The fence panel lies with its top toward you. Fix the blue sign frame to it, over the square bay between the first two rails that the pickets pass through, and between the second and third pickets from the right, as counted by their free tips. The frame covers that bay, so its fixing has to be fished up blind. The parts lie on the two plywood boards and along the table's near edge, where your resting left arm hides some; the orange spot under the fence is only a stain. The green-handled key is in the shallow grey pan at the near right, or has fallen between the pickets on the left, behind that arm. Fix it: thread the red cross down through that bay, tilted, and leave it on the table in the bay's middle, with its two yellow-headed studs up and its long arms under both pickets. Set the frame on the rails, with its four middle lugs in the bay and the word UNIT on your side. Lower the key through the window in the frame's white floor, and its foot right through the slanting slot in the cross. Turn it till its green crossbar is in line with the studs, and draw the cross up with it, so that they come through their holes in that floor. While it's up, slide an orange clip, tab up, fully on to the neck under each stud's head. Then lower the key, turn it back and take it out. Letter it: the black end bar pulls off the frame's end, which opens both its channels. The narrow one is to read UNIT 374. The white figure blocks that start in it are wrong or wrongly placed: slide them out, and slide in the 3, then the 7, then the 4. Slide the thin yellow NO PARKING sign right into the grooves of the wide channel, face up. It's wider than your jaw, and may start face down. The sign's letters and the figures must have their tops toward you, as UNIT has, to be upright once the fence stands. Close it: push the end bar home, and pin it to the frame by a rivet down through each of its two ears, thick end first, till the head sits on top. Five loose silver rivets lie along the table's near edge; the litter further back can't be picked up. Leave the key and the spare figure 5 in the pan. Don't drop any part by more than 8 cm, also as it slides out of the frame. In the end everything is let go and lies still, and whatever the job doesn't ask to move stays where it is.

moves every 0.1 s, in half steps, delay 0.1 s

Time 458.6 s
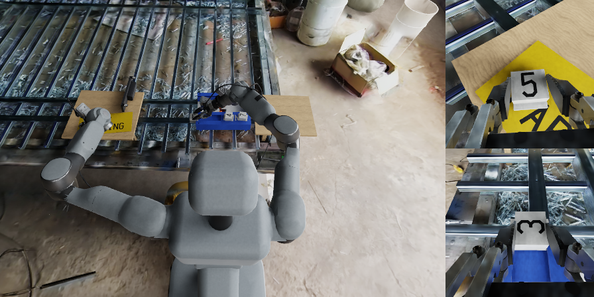C559 R468764463423564499499501600038e572699389 L324771453440570539554500584043e370694335

R543500501 L502464500
R540500499 L500448500
R540500499 L518442499502504500490
R540500499 L538444498502510500490
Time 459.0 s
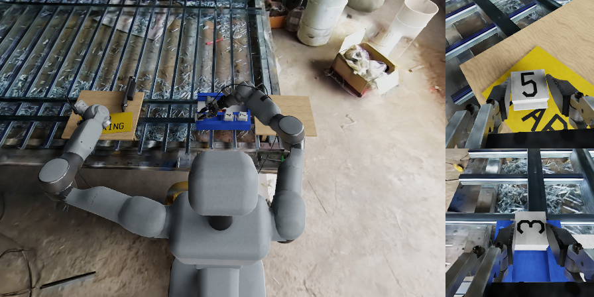C559 R476764463423564499499501600038e577698388 L325765452441571538555501584043e370693333

R526500498500498500514 L560462496504516499490
R510500498500498502512 L570476495504520499490
R500500498500500502510e504510499 L576486492504520499490
L576486492504520499490
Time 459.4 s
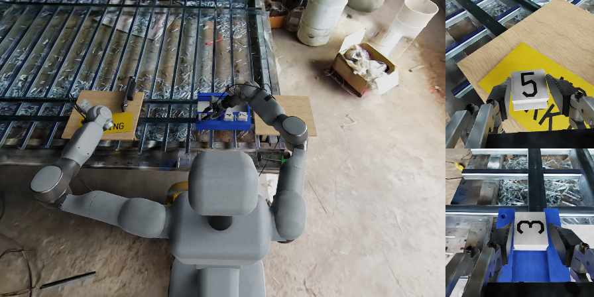C559 R480764463423564499499500600047e579698387 L336759450445570545564500577043e368692326

L576488492504520501490
L576488492504522501490
L554492495502514500490
L552494494502514500490
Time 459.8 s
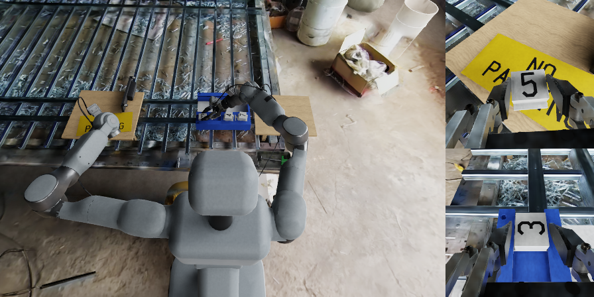C559 R480764463423564499499500600048e580699387 L350758448452569554574499568043e366693319

L563494492504518499490
L573494488504520499490
L551496492502514500490
L551498492502514502490
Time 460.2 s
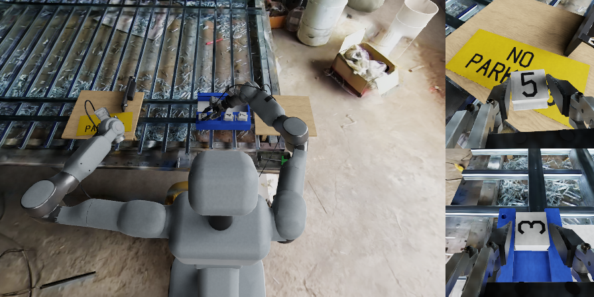C559 R480764463423564499499501600048e580699387 L362758446459568560581498558043e366693314

L561498490502516502490
L575500488502520500490
L549498492502514500490
L549502490502512500490
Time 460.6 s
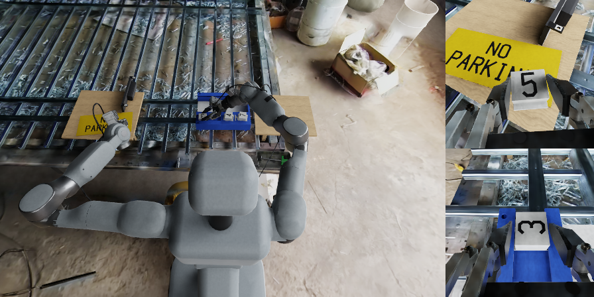C559 R480764463423564499499501600048e580699387 L376758444466567566588497548043e365694311

L561502490502516502490
L575504488502520502490
L549502490502514500490
L549502490502514500490
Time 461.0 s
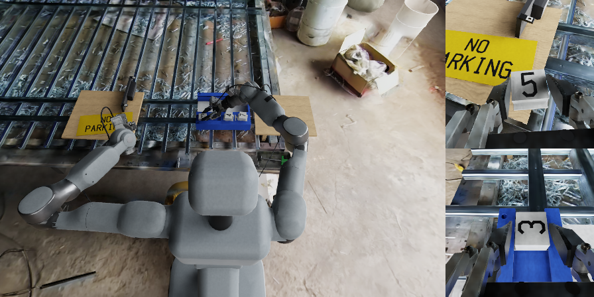C559 R480764463423564499499501600048e580699387 L387758443473566570592497538043e365694310

L559502490502516502490
L575506486502520500490
L551502492502514500490
L547502490502512500490
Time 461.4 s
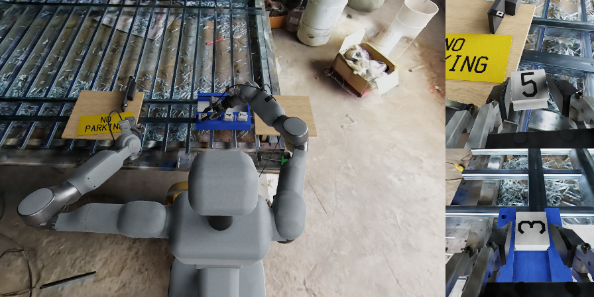C559 R480764463423564499499501600048e580699387 L399759441481565573596497527043e365694309

L561500490502516502490
L575504486502520500490
Re500510500 L553502491502514500490
Re500512500 L549502492502512500490
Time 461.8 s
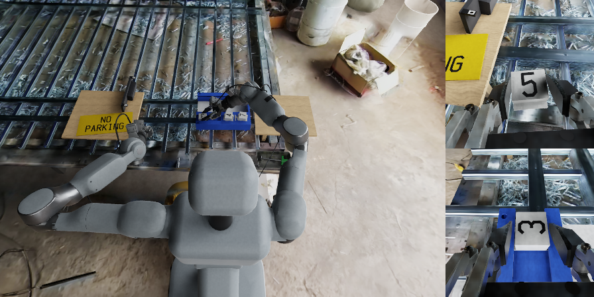C559 R480764463423564499499500600048e580699387 L412761438490564576599497515043e365694309

L563502492502516502490
L575504488502520502490
L551502492502514500490
L549502492502514500490
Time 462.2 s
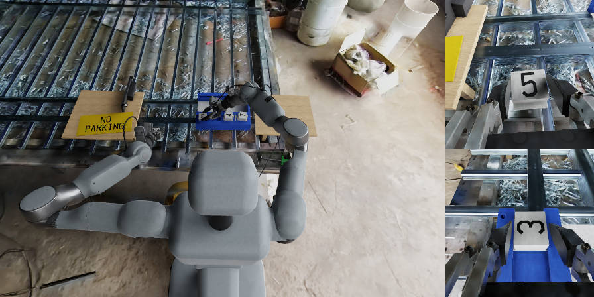C559 R480764463423564499499500600048e580700387 L422761437497563577600498505043e365694311

L563502492502518500490
L577504487502522500490e500514514
L549502492502514500490e501514508
L549502490500514500490
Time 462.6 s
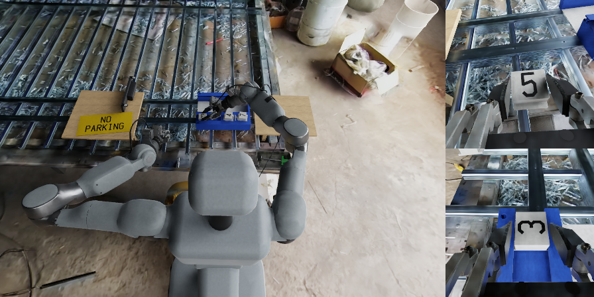C559 R480764463423564499499500600048e580700387 L435762434508562578600498492043e366695314

L563502490500518502490
L577502489502522500490
L551500492502514500490
L547504490500514500490
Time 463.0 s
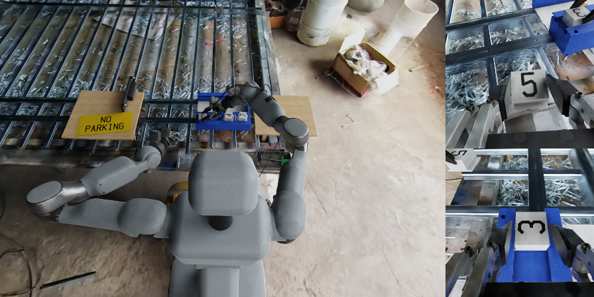C559 R480764463423564499499501600048e580700387 L447763433516562577598498480043e366697317

L563504490502520502490
L573506488502524502490
L549504490500516500490
L545502493500514500490
